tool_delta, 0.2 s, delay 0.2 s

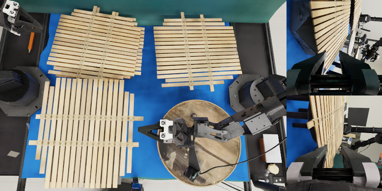R 29 540 26, -94 33 2, -33 -95 3, 24. L -341 622 391, 90 40 -13, 40 -91 -6, 25. Camera 791, 5 97 23, 100 -5 0

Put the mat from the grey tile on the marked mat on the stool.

R494447523466500499499 L500500500500500500499
